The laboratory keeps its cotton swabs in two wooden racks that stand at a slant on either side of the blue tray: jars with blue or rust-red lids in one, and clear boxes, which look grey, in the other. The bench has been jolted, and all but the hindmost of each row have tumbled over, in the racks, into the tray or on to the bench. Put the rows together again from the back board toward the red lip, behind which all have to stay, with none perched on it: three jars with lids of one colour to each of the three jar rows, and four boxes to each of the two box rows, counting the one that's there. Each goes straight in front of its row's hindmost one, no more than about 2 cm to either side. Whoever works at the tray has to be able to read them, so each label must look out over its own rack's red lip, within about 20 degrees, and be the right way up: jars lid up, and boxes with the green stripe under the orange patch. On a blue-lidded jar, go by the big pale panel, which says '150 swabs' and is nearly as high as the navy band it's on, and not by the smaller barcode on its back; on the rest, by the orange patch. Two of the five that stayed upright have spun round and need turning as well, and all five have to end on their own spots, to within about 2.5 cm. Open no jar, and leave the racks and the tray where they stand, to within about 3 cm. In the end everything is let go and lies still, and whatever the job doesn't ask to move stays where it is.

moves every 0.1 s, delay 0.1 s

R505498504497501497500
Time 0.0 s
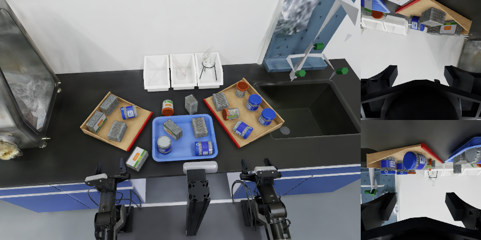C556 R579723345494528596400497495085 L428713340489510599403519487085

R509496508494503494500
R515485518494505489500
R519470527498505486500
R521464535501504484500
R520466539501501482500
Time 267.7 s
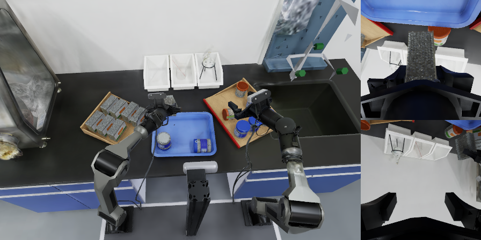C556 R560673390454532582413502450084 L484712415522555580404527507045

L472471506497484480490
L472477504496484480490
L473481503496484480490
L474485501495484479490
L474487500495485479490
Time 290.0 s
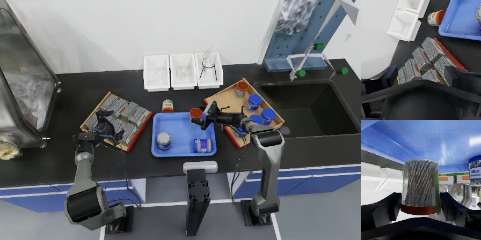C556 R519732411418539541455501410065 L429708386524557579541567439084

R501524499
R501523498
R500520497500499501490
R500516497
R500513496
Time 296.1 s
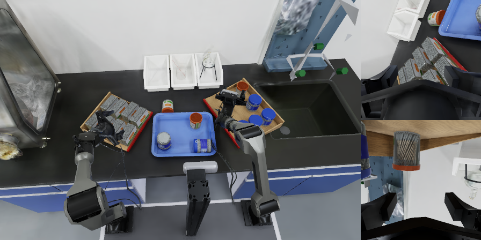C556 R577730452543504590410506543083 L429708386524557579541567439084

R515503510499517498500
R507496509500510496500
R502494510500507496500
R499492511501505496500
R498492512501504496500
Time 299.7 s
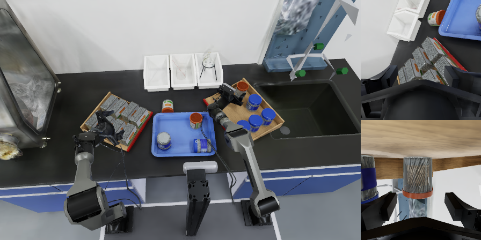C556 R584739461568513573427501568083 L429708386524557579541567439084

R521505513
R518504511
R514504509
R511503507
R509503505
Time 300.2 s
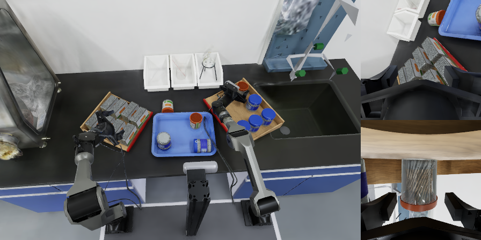C556 R590740466568512572427502569083 L429708386524557579541567439084

R507502504
R506502503
R505501502
R504501502
R504501502
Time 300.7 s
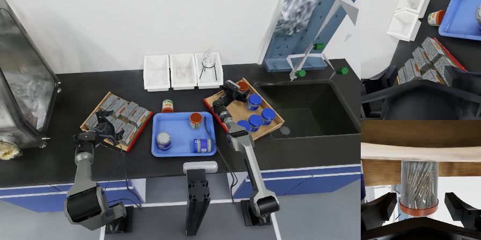C556 R591741467568512572427502569083 L429708386524557579541567439084

R505501502 L503490509503501502500
R504501501 L506480518505503503500
R503500501500500501466 L509475527507504506500
R501500500500500501466 L510476532507505508500
R499499500500500500481 L509481530506504509500
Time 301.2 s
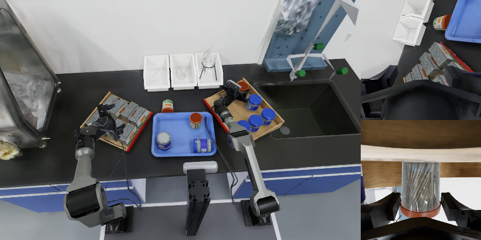C556 R592741467568514572427501569065 L432701394525553581535573441084

R499500500500500500485 L510490533505503512500
R499499500500500500485 L511497536505502514500
R499499500500500500485 L510501538505502515500
L509503539506501517500
L509504539507501519500
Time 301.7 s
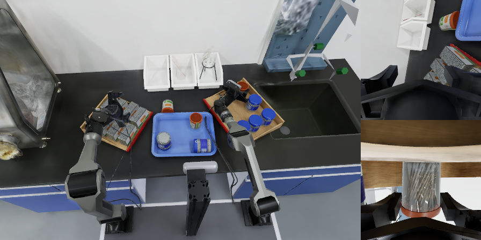C556 R592741467568514572427501569065 L437702408523554581520579442084

L506501532508500518500
R499491500 L507496533511500518500
R500482500 L509491536514501519500
R500482500 L506486529514500516500
R497474499499497500490 L509480528517501516500
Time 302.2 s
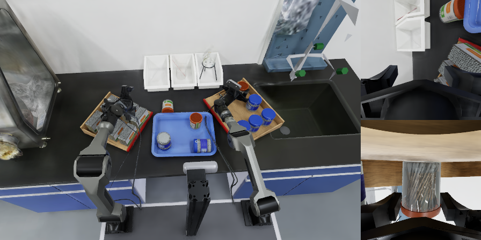C556 R592739467568515571428502569065 L444710423515554583499584445084

R495468498498494500490 L513474531520502517500
R495474498498494501490 L509471525519502515500
R491479497499490502490 L513466524520503514500
R488484496498486504490 L517461524523504514500
R490489497499488504490 L513461520521503512500
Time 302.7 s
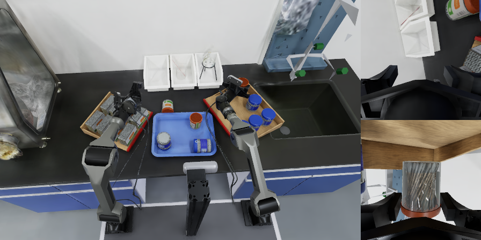C556 R588731466560520578420503561065 L452710434512545588483589457084

R487487496500487506490 L517458518523505512500
R483486494500485508490 L522453518526507512500
R486489495501487507490 L521451515525507509500
R484488494501487509490 L528446513527508509500
R482488492501487511490 L533442512528509508500
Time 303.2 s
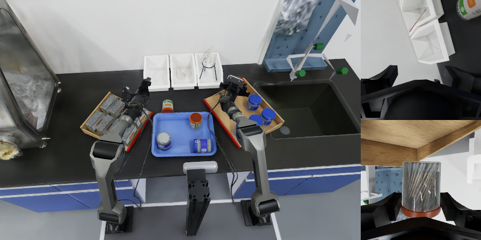C556 R582728464542525587411496545065 L459710440514536592470590469084

R485490492500490510490 L530442509527509507500
R484489491500490511490 L534442505528511507500
R482489490499489512490 L538440503529512507500
R485491490499491512490 L535441500527511505500
R484490489499491513490 L539441496528512505500
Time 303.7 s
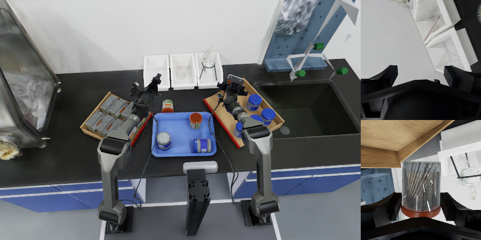C556 R571723460519532593405483525065 L473707446524520595460591490084

R482490488498490514490 L543440493528514504500
R485492489498492513490 L539440492527513503500
R484491488497492514490 L542441488527515502500
R483490486496492515490 L545443485527516501500
R485491487496493514490 L542443483526515501500
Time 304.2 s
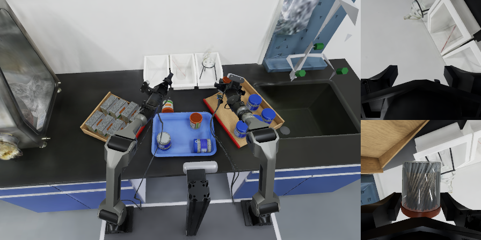C556 R563718455500537593405471512065 L486705447535509593455589508084

R484490486495493514490 L544446479526516500500
R484490485494493515490 L546447476525518500500
R485492486494494515490 L543447475524517499500
R485491486492494515490 L543450472523518499500
R485491485490494516490 L544452469523519498500
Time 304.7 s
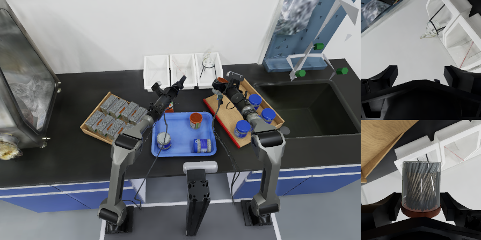C556 R553712448479543588409458499065 L504706445552498585455584530084

R486491485490495515490 L542453468522519497500
R487487486489496514490 L542456466521520497500
R488483488489497514490 L542459463521520497500
R490483489488498515490 L540460463520520496500
R495483491487500513490 L538462461519520496500
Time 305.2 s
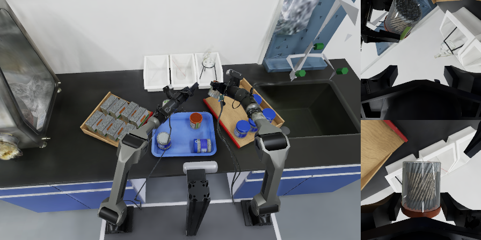C556 R547708440465556575414449497065 L520710439569491572461579548084

R497484494487502512490 L533462462517519495500
R499485496489504511490 L528460464516518495500
R498488499491504511490 L523458468515515494500
R498492502492504510490 L518457471514513494500
R499494505494504510490 L515456473513512494500
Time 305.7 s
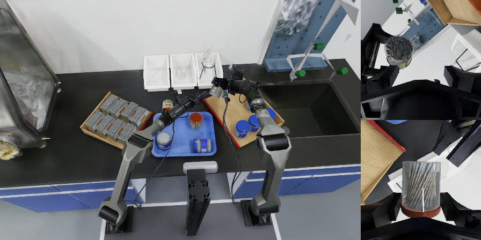C556 R548702436463565566415447504065 L530715432579489560468576557084

R499497506495505509490 L512455475512511494500
R498499507496505509490 L510453477512510493500
R497499507497504509490 L509453478512509493500
R496499507497503509490 L508453478511509493500
R496499508497503509490 L508453478511509493500
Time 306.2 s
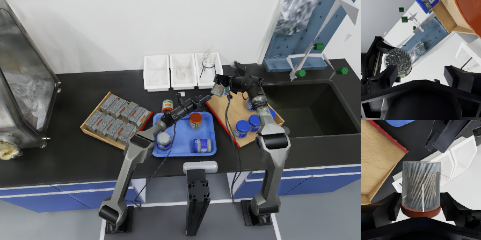C556 R550700435465569563415448511065 L534717429584488553472574561084

R495499508498503509490 L508453479511509493500
R494500507499503509490 L506452481511508493500
R493501507499503509490 L504451482511507493500
R492501508500502509490 L502450483510506493500
R492501508500502509490 L502449484510506492500
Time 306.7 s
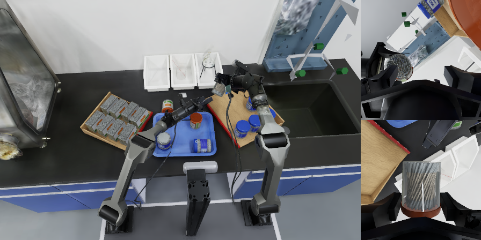C556 R551700435466571562416448514065 L536718427585488551473573563084

R492501508500502509490 L502449484510505492500
R492500507501502508490 L502449484510505492500
R493497505501501507490 L501453486509505493500
R495495503502501505490 L500464489507503495500
R497497501 L499480494504502497500
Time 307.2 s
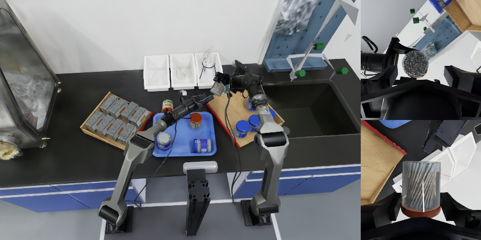C556 R549700437463569562419443515065 L537707424587479545480569569084

L499494499
L500502501
L499503502
L499503502
L499503502
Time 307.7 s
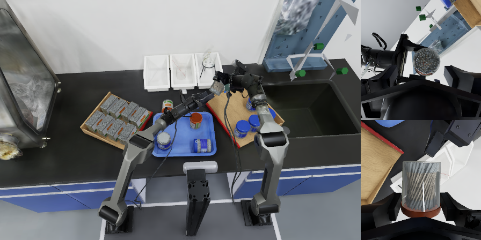C556 R549700438462568563420442515065 L537705423587477544482568571084

L499502502
L499503502
L499502502
L500502502
L500502501
L500503501
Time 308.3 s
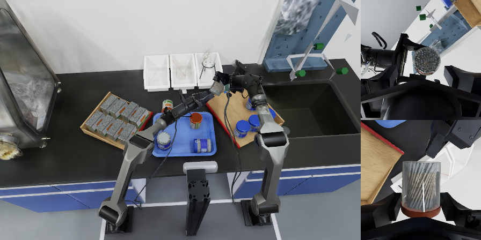C556 R549700437462568563420442515065 L537705423587477544482568571084

L500503501
L500503501
L500502501
hold
hold
hold
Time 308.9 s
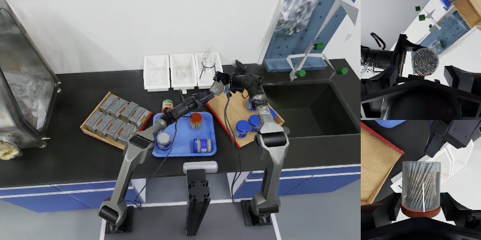C556 R549700437462568563420442515065 L537705424587478545482569570084

L500500501499501499500
L501501501497502498500
L503501502495504496500
L504500502495505495500
L510497504496504496500
L515494504499503497500
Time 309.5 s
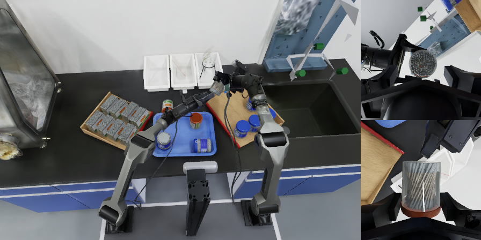C556 R549700437462568563420442515065 L539707425587476543487574567084

L512493504
L513494502
L514495501
L512495501
L511495501
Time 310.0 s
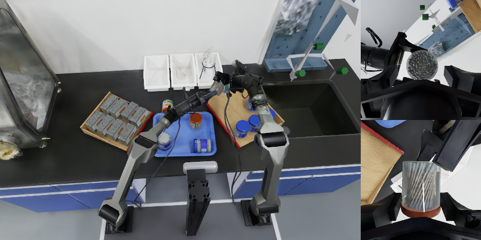C556 R549700437462568563420442515065 L542705428587475542489573567084

L510495501
L509495501
L509495500
L508495500
L507495500
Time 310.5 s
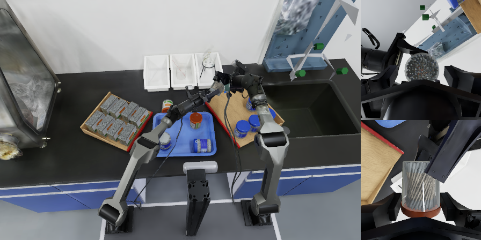C556 R549700437462568563420442515065 L546705429587475542489573567084

L506495500
L505495500
L504495499
L503495499
L503495498
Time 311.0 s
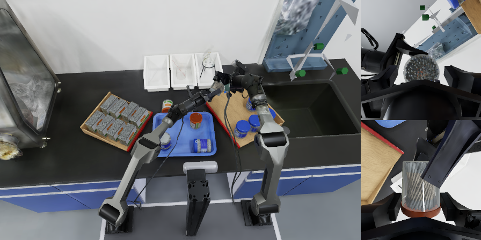C556 R549700437462568563420442515065 L547705430587475542489574567084

L503495498
L503495499
L502495499500500500460
L501495499500500500460
L500498500500500500471
L501496498500501500482
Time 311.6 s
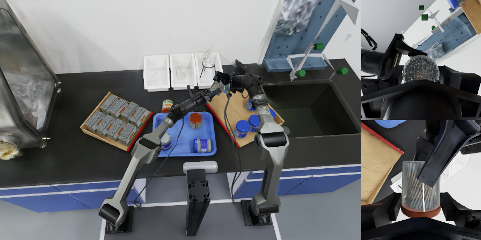C556 R549700437462568563420442515065 L547705430587476542488574566060

L501496498500501500482
L501497498500501500482
L500497498
L500497499
L500497499
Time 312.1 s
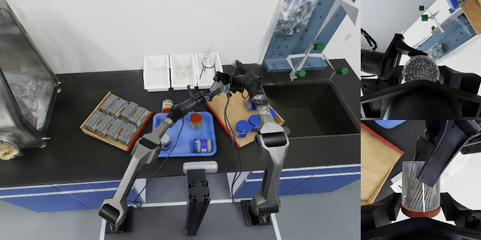C556 R549700437462568563420442516065 L547705430587476542488574566060

L500497499
L500497499
L500497499
L500498499
L501498499
L501498499
L500498499
L500498499
L500498499
L500498499
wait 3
R500500500500499499520
R500500500500499499520
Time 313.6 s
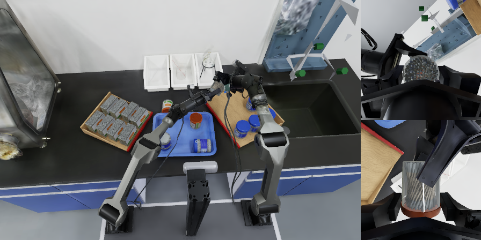C556 R549700437462568563420441516067 L547705430588477542488574566060

R500500500500500500514
L499503502
L498505504
R500502499 L498505504
R500502499 L498505504
R500502499 L498505504
R500502499 L498505504
R500502499 L498504503
L499504503
R503496494 L500504502
R506490488 L500503502
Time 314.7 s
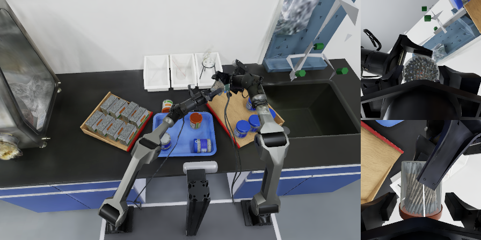C556 R549700437462568563420442515083 L548703429588476541490574567060

R512481479498501502500 L500503501
R516475474497502504500
R514480479497502504500
R511488483495504508500
R509495486493507513500
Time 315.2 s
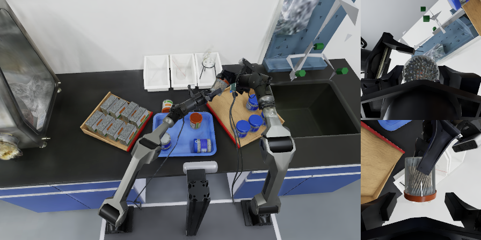C556 R554691430462567563423439518083 L548704429588476541489574566060

R509500488490509517500 L500499500505498501490
R508502491489510520500 L500498500509496502490
R507502492489510520500 L500498501514494504490
R505502492489510521500 L500497501516493506490
R505501492490509520500 L500497501518492507490
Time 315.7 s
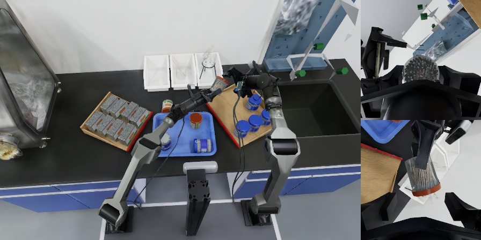C556 R558690428456565561444426538083 L547703430587475543482564575060

R504501493490509520500 L501497500520491507490
R503500493491507518500 L501495499521491508490
R502500494491506517500 L502493497521491508490
R500501494493503511500 L503491497521491508490
R498501495495501507500 L503489496522492508490
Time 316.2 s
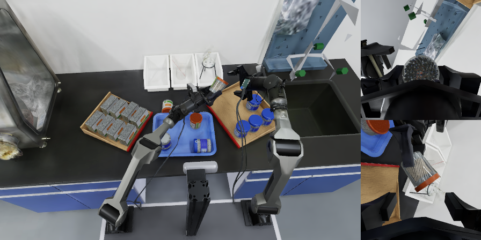C556 R561689427451562561464421551083 L547705431585475546466541585060

R497502495497499504500 L503487496522492508490
R497502496498498503500 L502487496522492508490
R497502496498498503500 L502487496522491508490
R497502496498498502500 L502487496522491508490
R497503497498498501500 L503488495522491508490
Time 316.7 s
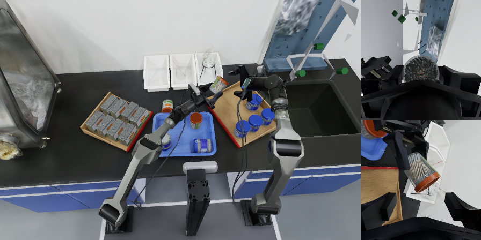C556 R561689426449561561468421553083 L547704432584474549452509587060

R498502498 L503488495522492509490
R499502499 L503488495521492509490
L502488495521492509490
L502488495521492509490
L502488495521491509490
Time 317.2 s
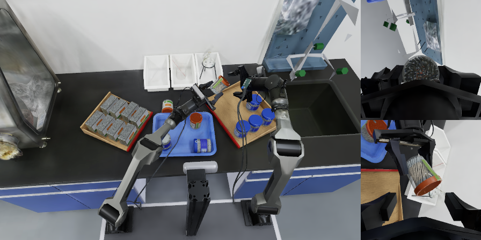C556 R560690426448562559468422553083 L547702432582473551443473577060

L503488495521491509490
L503488495521492509490
L503488495521492509490
L502488495521492510490
L502488494521492510490
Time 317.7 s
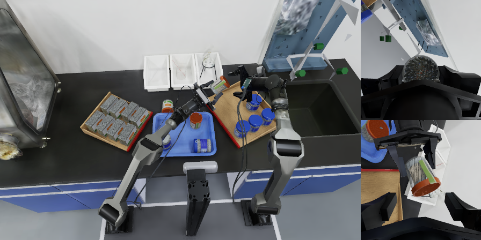C556 R560690426448562559468422553083 L547702432580473554441447561060

L503488494521492510490
L503488494520492510490
L503488494520492510490
L503488494520492510490
L503487494520492510490
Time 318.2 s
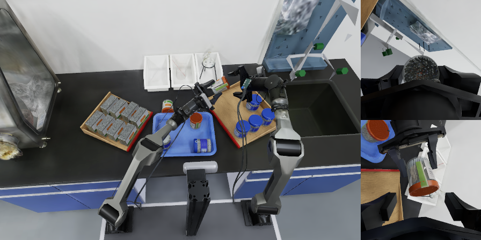C556 R560690426448562559468422553083 L546701433578473556448423536060

L503487494520492510490
L503488493520492510490
L502488493520492510490
L502488493519493509490
L503487494517494508490
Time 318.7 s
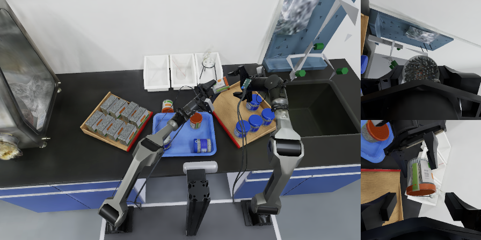C556 R560690426448562559468422553083 L546701433576473560463407505060

L503487494515495507490
L503487493510498504490
L503486492507500500490
L503486492504502498490
L503487492503503498490
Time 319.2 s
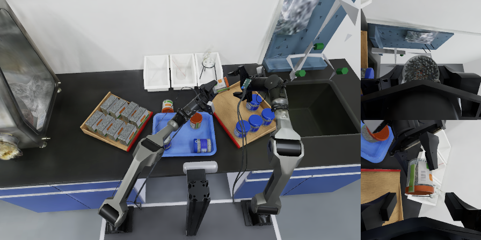C556 R560690426448562559468422553083 L546701433575474561472404493060

L504487491502503497490
L504487491502503497490
L503488492502503498490
L502491494502503498490
L501495496
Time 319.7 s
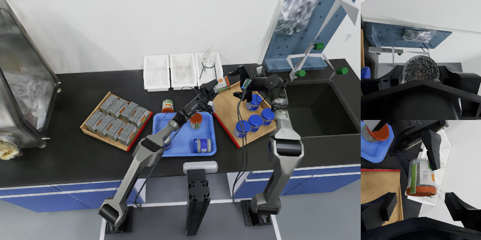C556 R560690426448562559468422553083 L547698432575472560470405492060

L501499498
hold
hold
hold
R496505506501499501500
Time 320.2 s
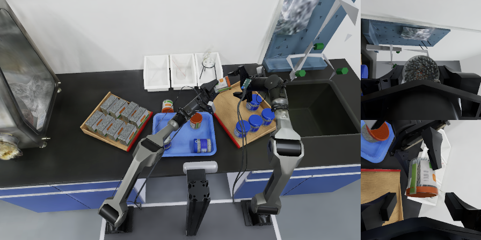C556 R560690426448562559468422553083 L547698431576471558470405491060

R493510512
R493509511
R492508513
R490506512
R490504511
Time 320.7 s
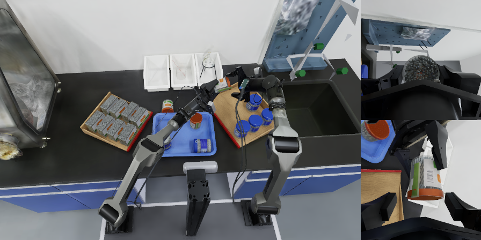C556 R559694429447562558467422554083 L547698431576471558470405491060

R490503510
R491502509
R493501508
R494500507
R494500506
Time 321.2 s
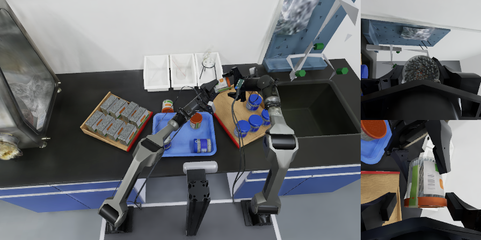C556 R555698432447562557467422553083 L547697431576471558470405491060

R494500506
R495498505
R496497504
R497496502
R497495502
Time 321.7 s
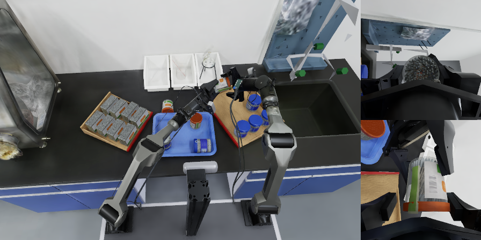C556 R554699433447562558467422553083 L547697431576470558470405491060

R497495502
R497495502
R498496501501501500466
R499497500501500500466
R500499499500500500480
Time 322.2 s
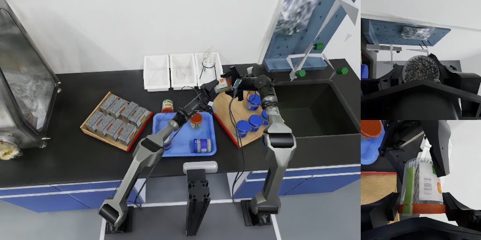C556 R553698434447561559468421553067 L548698431576471558470405491060

R500500499500500500483
R500500499500500500483
R500500499500499500483
hold
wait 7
L500500501499499500525
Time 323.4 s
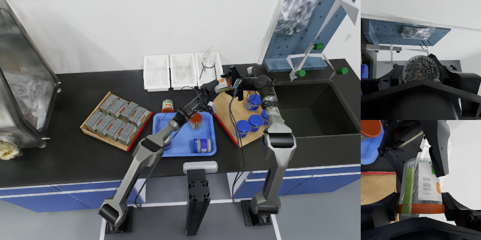C556 R553698434447561559468421552067 L548698431576471558470405491060

L500500500499500500525
L499501501499500500517
L499501501
hold
hold
